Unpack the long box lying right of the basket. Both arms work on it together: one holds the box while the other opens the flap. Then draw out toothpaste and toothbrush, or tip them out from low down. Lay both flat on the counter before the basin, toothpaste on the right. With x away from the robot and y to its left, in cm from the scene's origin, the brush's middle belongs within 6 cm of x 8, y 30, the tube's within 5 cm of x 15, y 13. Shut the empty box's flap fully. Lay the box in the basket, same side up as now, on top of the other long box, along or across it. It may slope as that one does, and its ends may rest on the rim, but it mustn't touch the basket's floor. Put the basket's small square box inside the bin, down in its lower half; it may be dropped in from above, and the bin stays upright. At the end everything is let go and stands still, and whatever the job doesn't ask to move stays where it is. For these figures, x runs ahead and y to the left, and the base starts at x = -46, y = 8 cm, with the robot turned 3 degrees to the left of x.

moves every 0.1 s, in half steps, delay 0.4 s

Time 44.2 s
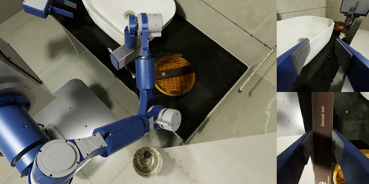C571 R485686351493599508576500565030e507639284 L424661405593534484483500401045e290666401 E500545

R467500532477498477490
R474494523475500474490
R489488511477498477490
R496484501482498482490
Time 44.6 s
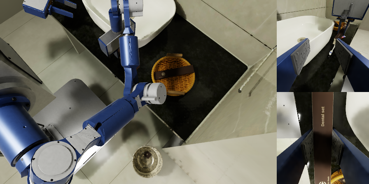C571 R473687366497600502571500570030e495632300 L424661405593534484483500401045e290666401 E500545

R510490487490500490490
R524494476
R533498471
R534500469e537534475
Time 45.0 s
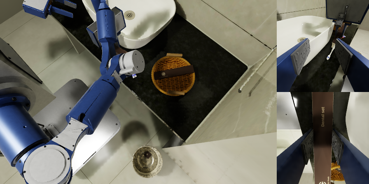C571 R470686370514598485570501571029e480620314 L424661405593534484483500401045e289666401 E500545

R533502468501500501490e537536472
R533502468
R536502468504502504490
R533502468506500506490
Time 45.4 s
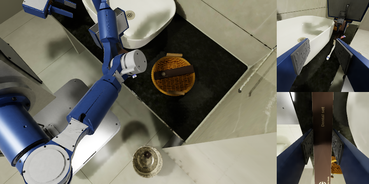C571 R475684366518597483570500571030e483620312 L424661405593534484483500401045e289666401 E500545

R531504469504500504490
R527504473504500504490
R519502482
R511500489
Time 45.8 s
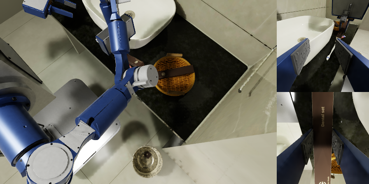C571 R482685359516598485570500571030e491627306 L424661405593534484483500401045e289666401 E500545

R504500496
hold
hold
hold
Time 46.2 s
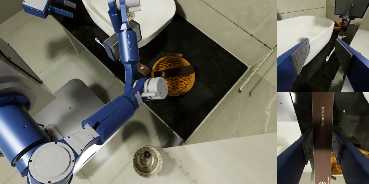C571 R487685354513598488570500571029e498630300 L424661405593534484483500401045e289666401 E500545

R499486496506508503490
R496476493508514506490
R492450486515526510490
R486428480523538514490
R485424482524540516490 L509498494499498501500
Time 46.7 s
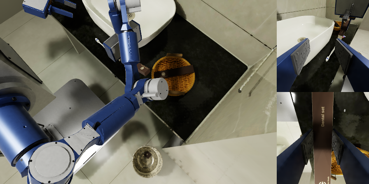C571 R487685354513599488571499570030e498631299 L424661405593534484483500401045e289666401 E500545

R487424484523540514490 L518496487
R493434493521538510490 L538492473496496504500
R497444500518534507490 L557492464494492508500
R500456508514530506490 L580486447491490511500
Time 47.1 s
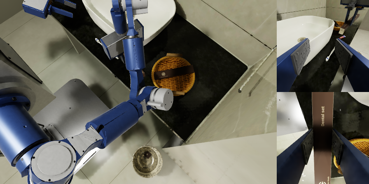C571 R484673351503600500585498552030e502633295 L424661405593534484483500401045e291667400 E500545

R504464516513526504490 L594484438490490513500e664532464
R504468518511526503490 L602480433489488511500e663512460
R506470520510526501490 L605480433490488513500
R506472517510522501490 L599488439491492511500
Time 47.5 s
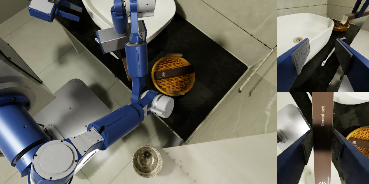C571 R483660350497599515597499526030e502635294 L434660398591539487488495401045e308674395 E500545

R504478513507518501490e507486501 L595494451493492507500
R501488507503510500490e511486497 L575506468496496504500e564484451
R501494501 L558518485e534490461
R500498500 L538512493
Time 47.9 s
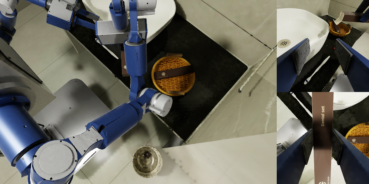C571 R484653353499597523600500507030e501634296 L455657384588546491497485401045e341677386 E500545

L523510497
L510504499
Le501500490
Le500500489
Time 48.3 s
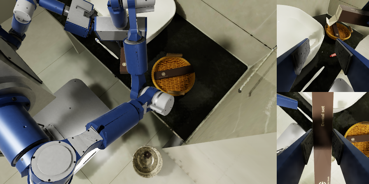C571 R484651355500597526600500500030e502632296 L470660378587549492501483402045e354674378 E500545

hold
hold
hold
L507502499
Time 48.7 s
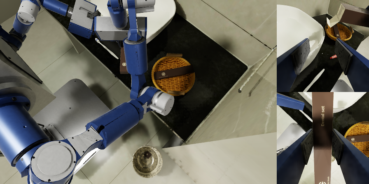C571 R484651355500597526600500500030e502632296 L472661378587549492500483401045e355674377 E500545

L513504499
L528504497
L542506497
L541506502e526488486
L537504506e523488489
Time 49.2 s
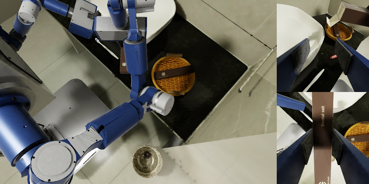C571 R484651355500597526600500500030e502632296 L473661377587549492501483402045e356674376 E500545

L520494514
L505486523
L501474518
L501464510
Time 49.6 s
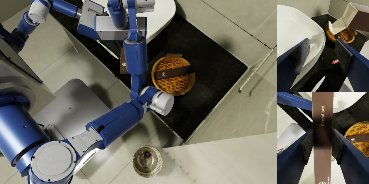C571 R484651355500597526600500500030e502632296 L481663378587549492501483401045e360672375 E500545

L501460504
L500458503
L500464497
L500472494
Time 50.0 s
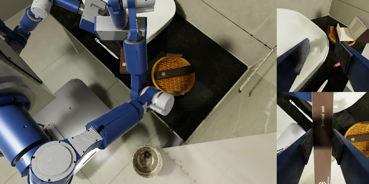C571 R484651355500597526600500500030e502632296 L483659381587549492501483401045e364669377 E500545

L500484489
L502492484
L500496492
hold
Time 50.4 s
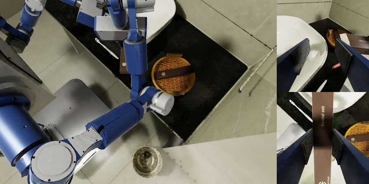C571 R484651355500597526600500500030e502632296 L483652382587549492501483401045e368667379 E500545

L482494504
L465490510
L459488501
L459488490
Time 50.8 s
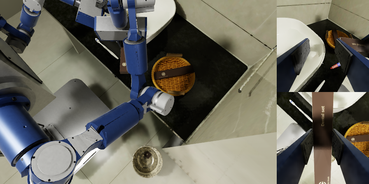C571 R484651355500597526600500500030e502632296 L483650380587549493501483401045e369666378 E500545

L472492491
L483494494
L492496497e500500486
Le500500486
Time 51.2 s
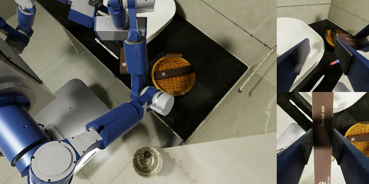C571 R484651355500597526600500500030e502632296 L476647380587549492500483401045e367667378 E500545

hold
hold
hold
R511502500501506501490 L484504510501502499500
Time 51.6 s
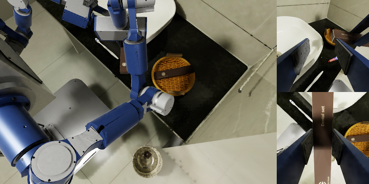C571 R484651355500597526600500500030e502632296 L472647378587549492500483401045e366668377 E500545

R521506499503512500490 L467508518504504496500
R544512496503524497490 L433520535506506492500
R564516493503536497490 L406528550507508490500
R571520492504540496490 L394536555510510490500
R574520492504542496490 L388536557510510490500
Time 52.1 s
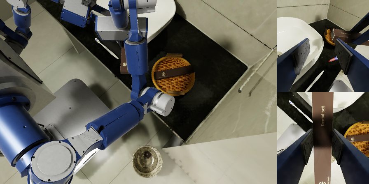C571 R485651354501596526600500497030e503632295 L470647380587548492499484401045e363670377 E500545

R574520492504542496490 L389536559507508490500
R574520492504542496490 L391536557509508489500
R576526492504544496490 L408532546507508493500
R578530491504546496490 L426524536506506494500
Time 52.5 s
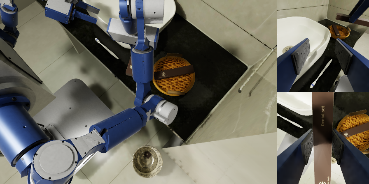C571 R499655353510595528596498470030e506635290 L450653391590542489492491401045e341677383 E500545

R579536489504552496490 L452516525504504496500
R581542491504554496490 L469512514
R581544491506554494490 L486504506
R581546491506556494490
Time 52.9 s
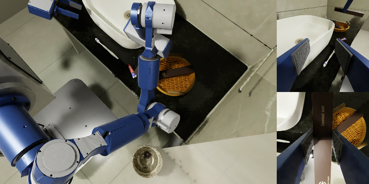C571 R515660352523594526580497441030e508639285 L429659402592536486485498401045e309677388 E500545

R578548491504556496490 Le493496507
R575550491504554496490 Le493496507
R557552492503538494490
R537556495500524497490
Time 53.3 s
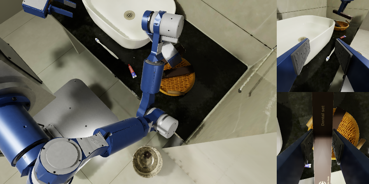C571 R533669350536592518549498413030e507643282 L424660405593534485484500401045e299674390 E500545

R517552497500512500490
R503546500
R499532499
R499520499
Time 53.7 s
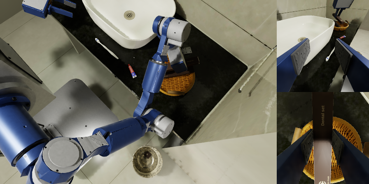C571 R547680348543590507516499401030e504646282 L424660405593534485484500401045e298674390 E500545

R500508500
hold
hold
hold
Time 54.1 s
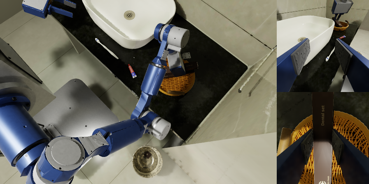C571 R548688348543590506513500401030e502649281 L424660405593534485484500401045e298674390 E500545

R500504500
R500506500
R500504500
R500504500
R500506500
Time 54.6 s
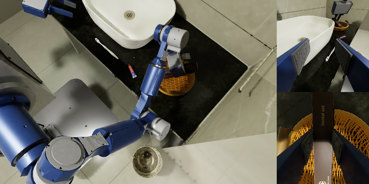C571 R548689348543590506513500401030e502650281 L424660405593534485484500401045e298673390 E500545

R500506500
R500506500
R500506500
R500506500
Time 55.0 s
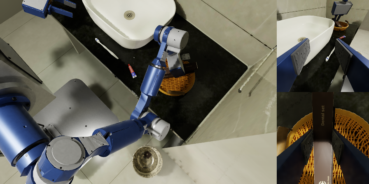C571 R548690348543590506513500401030e502650280 L424660405593534485484500401045e298673390 E500545

R500500500
R500500500
hold
hold
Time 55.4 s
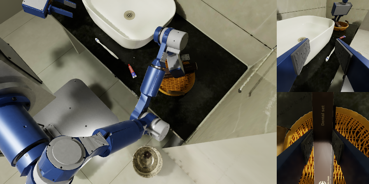C571 R548692348543590506513500401030e501650280 L424660405593534485484500401045e298673390 E500545

R500494500
R500488500
R500492500
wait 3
R500498500500500500527
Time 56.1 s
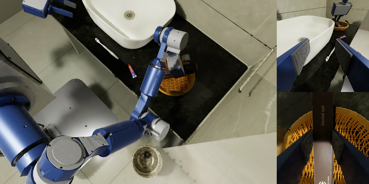C571 R548691348543590505513500401030e501650280 L424660405593534485484500401045e298673390 E500545

R500498500500500500527
R501500501500500500517
hold
hold
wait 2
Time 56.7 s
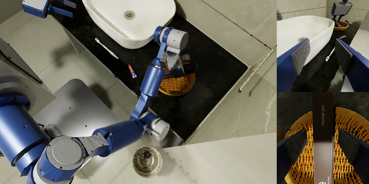C571 R548691348543590505513500401056e502650280 L424660405593534485484500401045e298673390 E500545

hold
R497486500
R493472499
R490452499
R489438500
R480444491501486499500
R472454483501474499500
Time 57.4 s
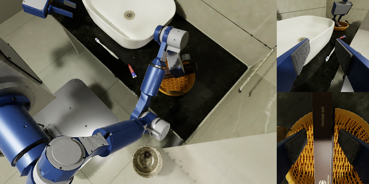C571 R548689348543590505513499401056e502649281 L424660405593534485484500401045e298673390 E500545

R463470471501462499500
R458482463500450497500
R455486460501444496500
R452486460503444497500
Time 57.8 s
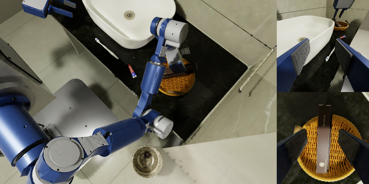C571 R544677347543590509520500402056e505647280 L424660405593534485484500401045e298673390 E500545

R456490461500452497500e509518438
R465490467500458497500e506514449
R476494479501472499500
R486496486501484499500
